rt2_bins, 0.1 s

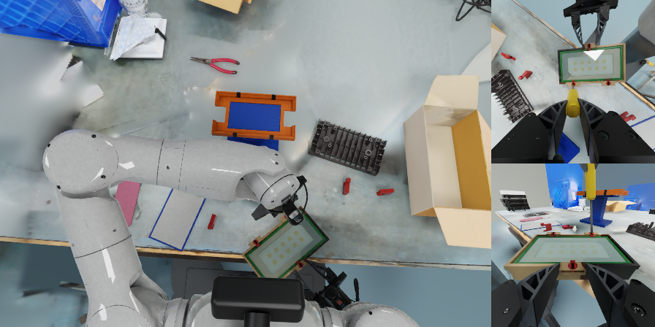R 113 -148 42, 70 62 -34, 66 -75 0, 42. L 261 -69 197, -2 -21 -98, -63 76 -15, 22. Camera 99 18 1038, 31 2 -95, 5 -100 0

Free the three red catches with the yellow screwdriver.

0 128 128 128 128 128 128 255 128 127 128 128 128 128 255
